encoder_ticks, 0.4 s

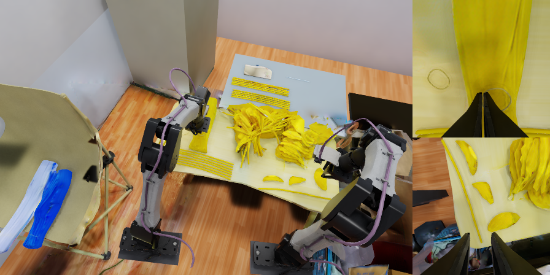R joints -33 98 83 -79 -14 -102, 266 -357 168, 8 23 -97, 93 -37 -2, 24. L joints -14 129 100 -50 -1 -6, 463 115 53, 20 -4 -98, -14 -99 1, 1. Camera -84 42 919, 51 3 -86, 10 -100 2
1670,3161,2995,1147,1892,889,24,1888,3512,3186,1481,2039,1978,1

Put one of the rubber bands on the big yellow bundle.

1670,3161,2995,1147,1892,889,24,1888,3509,3193,1487,2037,1979,0
